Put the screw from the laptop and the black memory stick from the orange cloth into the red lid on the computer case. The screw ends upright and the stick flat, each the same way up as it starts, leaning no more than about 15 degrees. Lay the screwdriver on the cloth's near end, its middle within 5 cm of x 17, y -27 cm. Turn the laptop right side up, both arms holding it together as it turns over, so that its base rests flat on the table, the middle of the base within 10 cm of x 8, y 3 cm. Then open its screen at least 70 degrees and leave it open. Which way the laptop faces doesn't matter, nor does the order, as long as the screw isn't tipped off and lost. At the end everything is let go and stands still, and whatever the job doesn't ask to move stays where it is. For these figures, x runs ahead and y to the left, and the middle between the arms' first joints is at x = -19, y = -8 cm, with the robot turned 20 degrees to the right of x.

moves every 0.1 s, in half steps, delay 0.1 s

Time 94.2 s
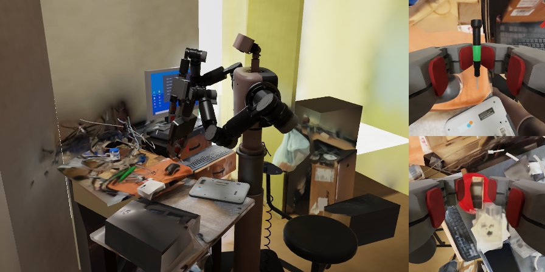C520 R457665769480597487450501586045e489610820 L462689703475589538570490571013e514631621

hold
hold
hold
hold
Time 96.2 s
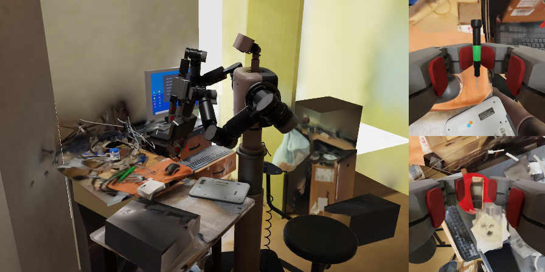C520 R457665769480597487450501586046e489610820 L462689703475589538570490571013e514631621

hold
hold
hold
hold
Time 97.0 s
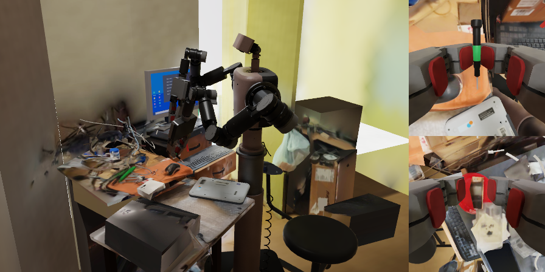C520 R457665769480597487450501586045e489610820 L462689703475589538570490571013e514631621

hold
hold
hold
hold
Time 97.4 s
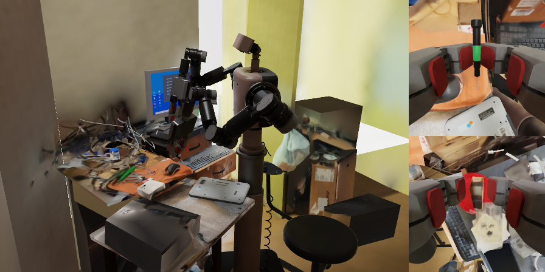C520 R457665769480597487450501586043e489610820 L462689703475589538570490571013e514631621

hold
hold
R507492493500500496500 L498506502
R515484488499500494500 L498510504
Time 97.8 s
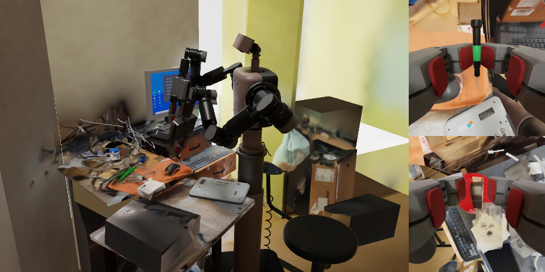C520 R458665769481597488450501587044e488609819 L462689703474589538570490571013e514631621

R515482488499500494500 L498512504
R515482490499502494500 L497512506
R515480488499502494500 L497512506
R511486489 L500510504
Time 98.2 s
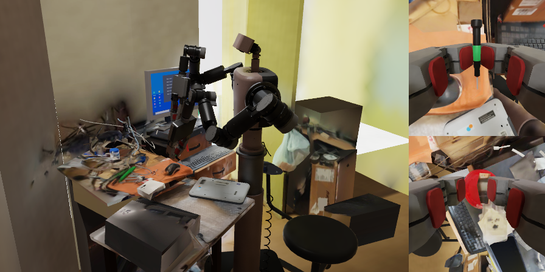C520 R461662767485598487451504587044e488606817 L462691704474589538569490571013e514631621

R515498488500500496500 L500508502
R520506486501500492500 L500508502
R520508484499500492500 L498508504
R520510484499500492500 L498508504
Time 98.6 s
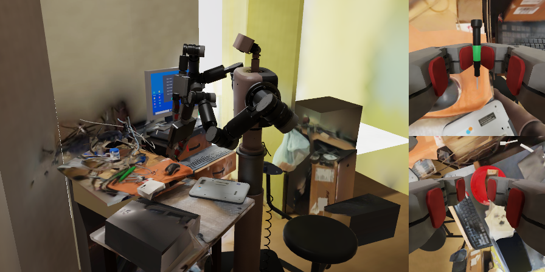C520 R464661764489599487451506587044e487604815 L461693705474589538569490571013e515632621

R522510486499500492500 L500508502
R522508486499500492500 L500508504
R520508484499500492500 L500508504
R518508486499500494500 L500508502
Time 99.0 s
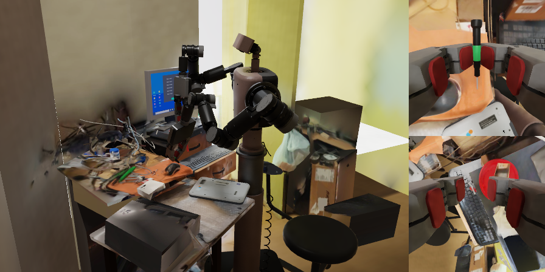C520 R469663760496599486452510587044e486605812 L461695705474589537569490572013e515633621

R517508488501500494500 L500506500
R520510486501500492500 L500504500e507506509
R522510484499500492500 L500504500e507506511
R522508484499502492500 L502504502
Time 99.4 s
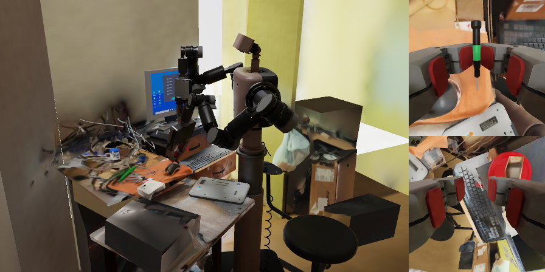C520 R473665757501599486453513587045e486606810 L461697706474589537569490571013e516634622

R522508486499502492500 L500504500
R520510486499500492500 L500504500
R520510486499500492500 L500504500
R518508486499500494500 L500504500
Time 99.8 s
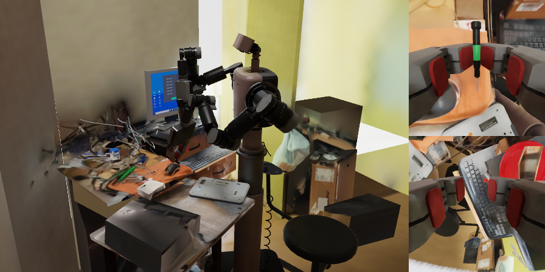C520 R478667754507599485455517587045e486607809 L461697706474589538569490571013e516634622

R518508486499500494500 L500502500500502500522
R520510486499500494500 L500500500500502500522
R520512484499502494500 L500498500500500500506
R518512484499502494500
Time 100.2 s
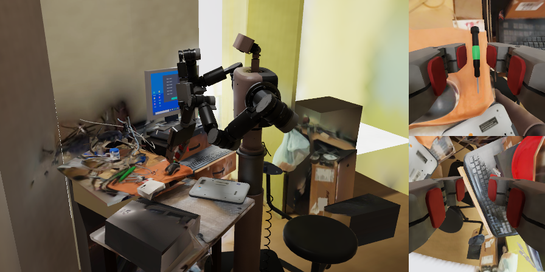C520 R482669751512598484456520588046e486609807 L461698706475589538570490571035e516635622

R520510484497500492500
R520510484497500492500
R518512484499502494500
R516510486498500496500
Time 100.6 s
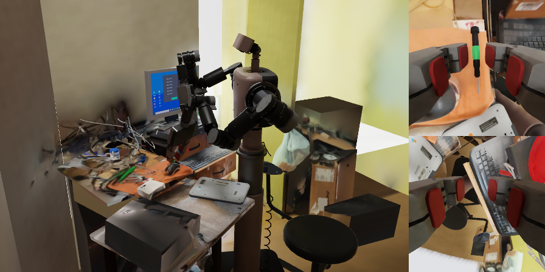C520 R486671747517597482458524587046e486612806 L461698706475589538570490571034e516635622

R516510486496500496500
R516512484495502493500 L500498500
R516514484495502493500
R516514484496502496500 L500498500
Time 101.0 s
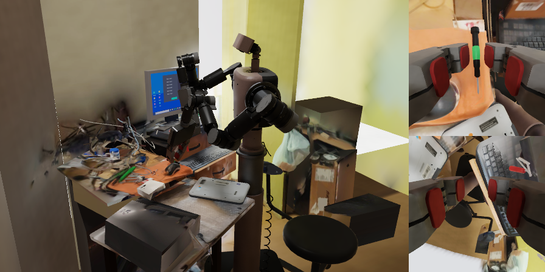C520 R490674744522595479460528587046e486615805 L461698706475589538570490571032e516634622

R518512484496502496500 L500498500
R518512482494502495500 L500496502
R516514482494502495500
R514512485496502496500
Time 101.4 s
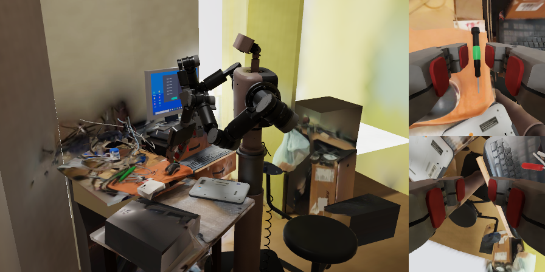C520 R493677739525594475462533586046e487619806 L461697706474589538570490571034e516634622

R512512485496502496500 L500492500
R512514483494502495500 L500486500
R514516483492502497500 L500486500
R514516481492504497500 L500488500
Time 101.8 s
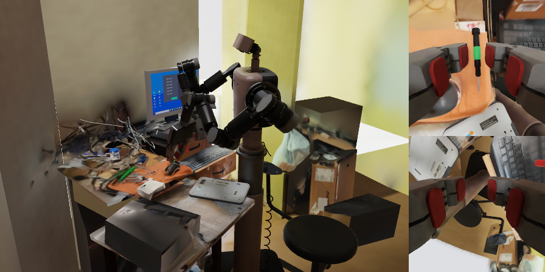C520 R496679736527592471465538586046e489623806 L461696705475589537570490571035e516633623

R514516481494504495500 L500486500
R514514483494502497500 L500486500
R514516483492502497500 L498486502
R512514485494502497500 L498488500
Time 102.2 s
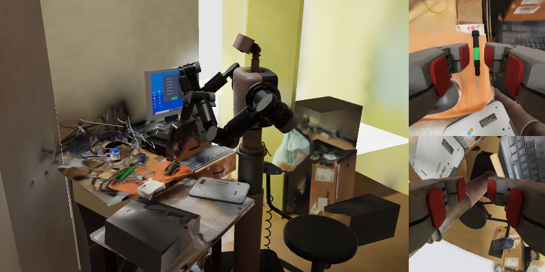C520 R499683732528589465468543584045e491629807 L461693705475589537570490571032e515632623

R512514485494502497500 L504486496
R512516481492504497500 L507482493502502500500
R512516481492504497500 L507480493504504500500
R512516483492504497500 L507480491504502502500
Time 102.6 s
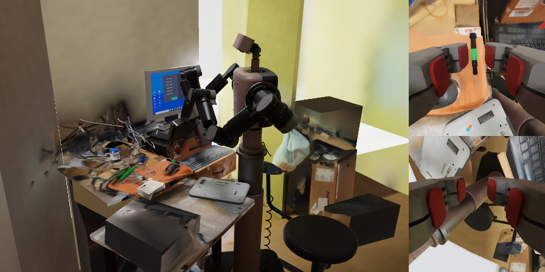C520 R502686728529587460471548583044e494635809 L462689705475589539571489570034e515631622

R512516483492504497500 L507480491504502502500
R512516481492502497500 L507482493504504500500
R512516481492502497500 L507482491504502500500
R510514485494504499500 L505482492504502502500
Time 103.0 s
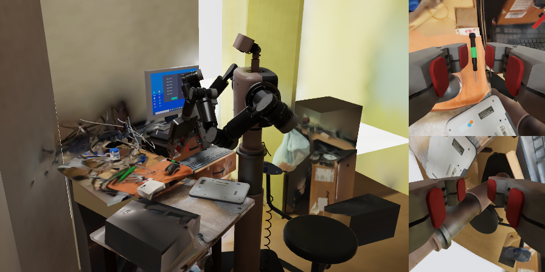C520 R504689723530583454474554580044e498641810 L464685703475587542572488568035e515633620

R510516485494504499500 L507492495504504502500
R512516483492502497500 L509500493506504503500
R512516481492502497500 L509502491506506503500e505522470
R512516481492504497500 L509504491506506503500
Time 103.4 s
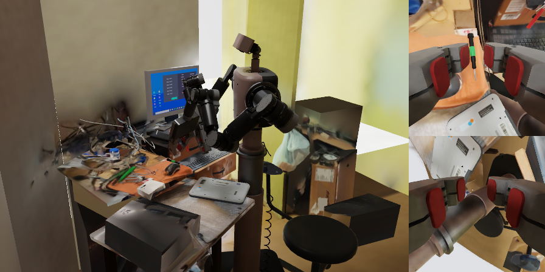C520 R506692719530580448477558578044e502646812 L465683702475585546574487565032e515636616

R514516481492504497500e522520516 L509504493508504503500
R512518481492504497500e522518516 L511504493508504503500
R512518485492504497500 L511504491506506503500
R511514487494502497500 L507502493504504502500
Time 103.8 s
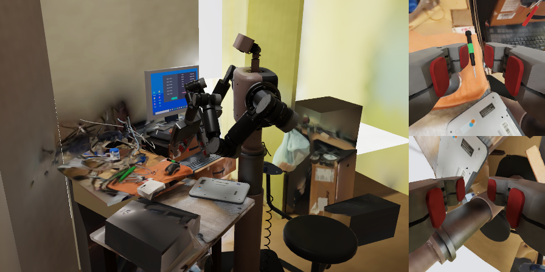C520 R508695715529576442480564574044e507651814 L467684700475582552577485562032e518641610

R512514485494502497500 L507502493506504503500e518526498
R512516481492504499500 L509504493508506503500e524530499
R512518481492504499500 L511504493508504501500
R514516481492504497500 L511502493506504503500
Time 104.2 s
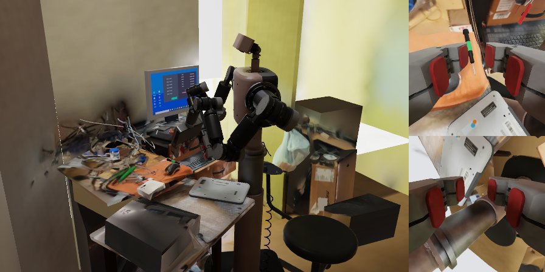C520 R510699711529573438483568571045e513656815 L469685699475579556580484558035e521646608

R514516481492504497500 L509504493506506503500
R512516481492502497500 L511504493506506503500
R512516481492502497500 L509504491506504503500e523524496
R512514485494504497500 L509504493506504501500e522522500
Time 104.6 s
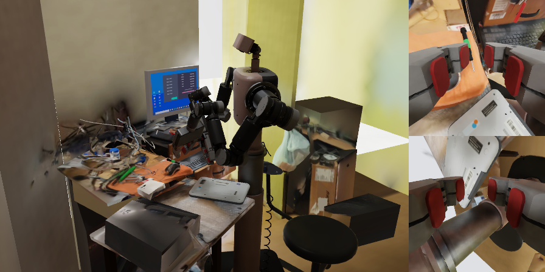C520 R513702707528568433485573567045e520660816 L471685697476576561583483554033e525651604

R513516487494504497500 L509502493506504501500
R516516486492504499500 L509502493506506503500
R518516484492506499500 L509504493508506503500
R518518484494506499500 L509504493508504503500
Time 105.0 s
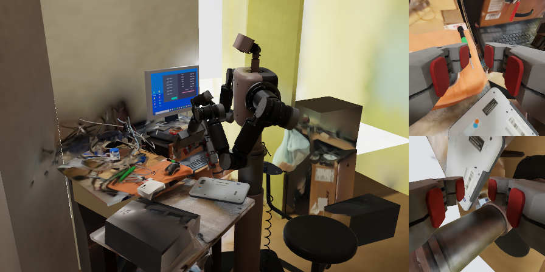C520 R515705704526564428489576564046e527664817 L473686696477572566585482549032e529654602

R518518486494506499500e537510514 L509504491506504503500
R518516486492506499500e539508516 L511504491506506503500
R518518486492506499500 L509504491506506503500
R515514488494504499500 L507502493506504503500
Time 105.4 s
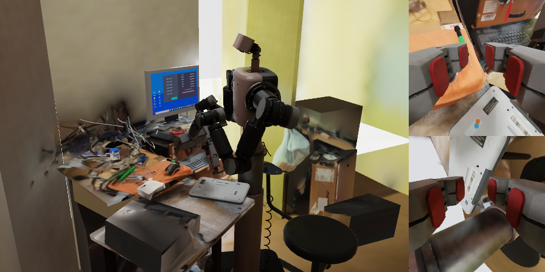C520 R518709700523560423492580560046e537666819 L475686694478568570588482545035e533658597

R517512492496504500500 L507502495506504503500
R519514490496508502500 L509504493506504503500
R523516490494508501500 L511504491508504503500
R525516491494508501500 L511504491508506503500
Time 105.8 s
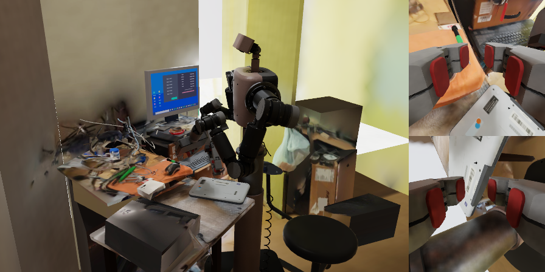C520 R522712698519557420494582557046e547668820 L477687693479564574590482540034e537660594

R523518490496508502500 L509504491508506501500
R525516491494508501500 L509504491508506503500
R523514492494508501500 L509504491506504503500
R525516493496508502500 L511504491506504501500
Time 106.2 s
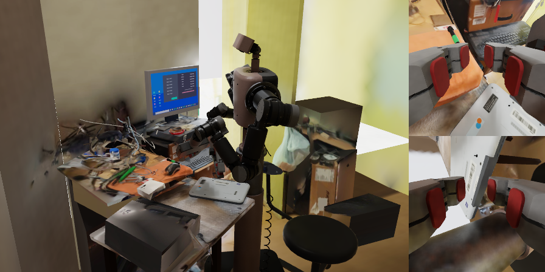C520 R525714695513553416496585553044e557668822 L479687692482559578592482535032e542662590

R525518493496508502500 L511504491508506503500
R527516493496508502500 L509504491508506503500
R525516491496508502500 L509504491508506503500
R523516490494508501500 L509504491508506503500
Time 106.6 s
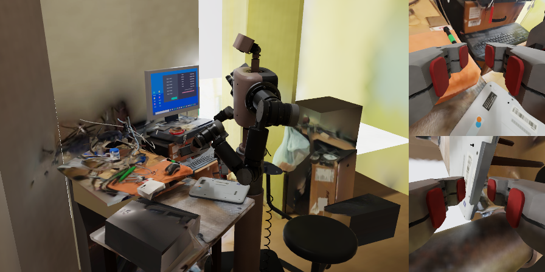C520 R530718694505550414497587550044e569666824 L482688690484554583594482529034e546663586

R525516491494508501500 L511504491506506503500
R523516492496508500500 L509502491506504503500
R512508497 L513504489510506503500
Re486498517 L520506486514510505500
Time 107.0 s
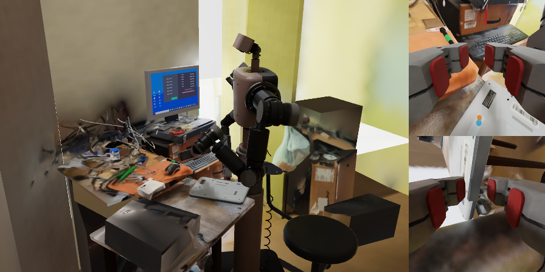C520 R535721692500546411500589546044e578663824 L484688688487548587596483524034e550664583

Re480500518 L520506482515510506500
L516506486512508503500
L515506488508506503500
L520506486508504505500
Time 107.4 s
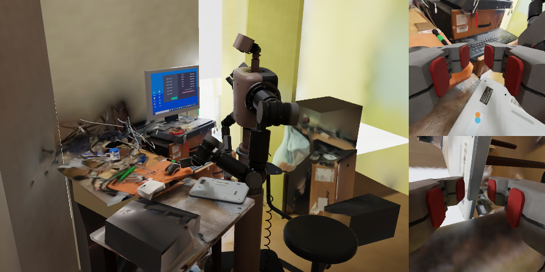C520 R535721692500546411500589546044e577663826 L488689685492539592598485515031e554664580

L524508486508504503500
L523508488508504503500
L522506486508504503500
Re489500507 L524506486508504503500
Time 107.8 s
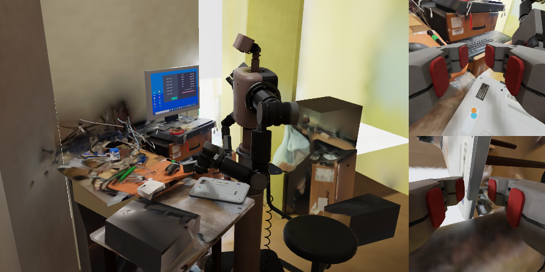C520 R535721692500546411500589546045e577663826 L493691682494534594599487511034e558664578

Re489500507 L515504492
L517506492502500502500
L521506490
L525508491502498500500
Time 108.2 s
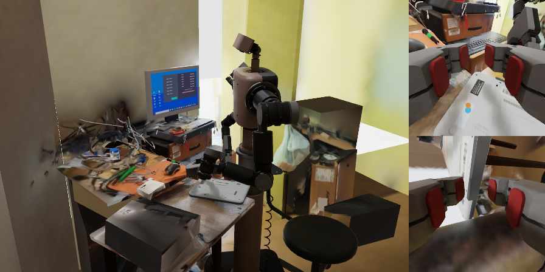C520 R535721692500546411500589546046e576663827 L497692680494531595599489510034e563665577

L525506491504498502500
L525508489
L525508489502498500500
L523506490
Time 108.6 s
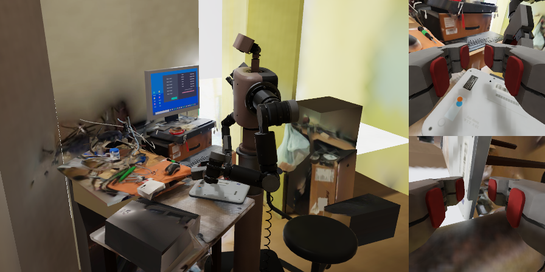C520 R535721692500546411500589546046e576663827 L503694678493529595599490511031e569666576

L519506492502498502500
L519506492502498502496
L523506492500496500495
L525506491498494502500
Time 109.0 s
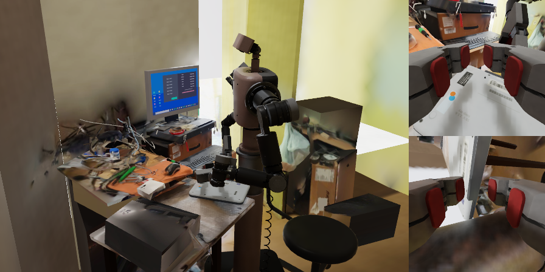C520 R535721692500546411500589546047e576663827 L507695676491528596599491512029e575666576

L527508491
L527508491500496500500
L525508491
L525508493500496500500
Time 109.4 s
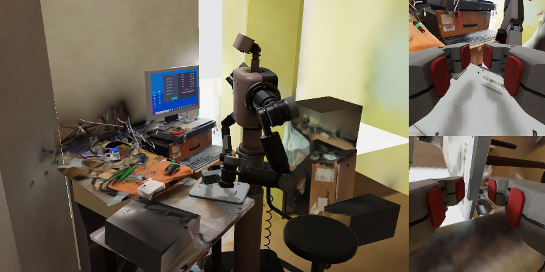C520 R535721692500546411500589546046e576663827 L513697674488528595598492515028e585665577

L519506494e535498514
L521506494498496500500
L523506492498494502500
Re491500505 L527508491500494500500
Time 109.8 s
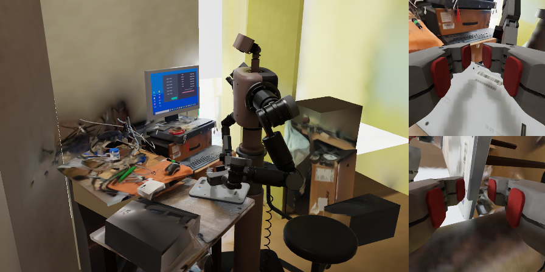C520 R535721692500546411500589546046e575663827 L518698672485529594598492518025e593664579

Re489500505 L525506491500494500500
L525506493498494500500
L525508493
L525508491500496500500
